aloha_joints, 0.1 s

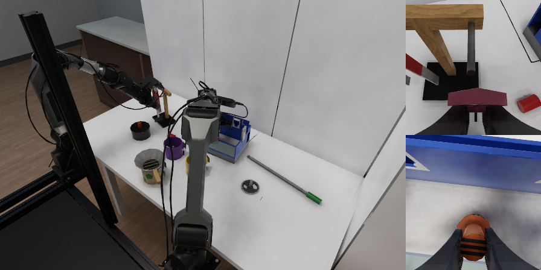R joints 34 125 -99 -11 45 25, 456 -41 106, 39 11 -91, 24 -97 -1, 22. L joints -4 91 -48 -34 11 41, 400 249 137, 63 -17 -76, -26 -97 0, 14. Camera -252 -534 764, 61 48 -63, 62 -78 0
[-0.074, 1.592, -0.838, -0.588, 0.187, 0.724, 0.14, 0.597, 2.185, -1.735, -0.189, 0.791, 0.441, 0.22]

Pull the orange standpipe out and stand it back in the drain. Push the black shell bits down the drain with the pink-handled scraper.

[-0.074, 1.592, -0.838, -0.588, 0.187, 0.724, 0.00, 0.596, 2.188, -1.733, -0.199, 0.784, 0.449, 0.00]
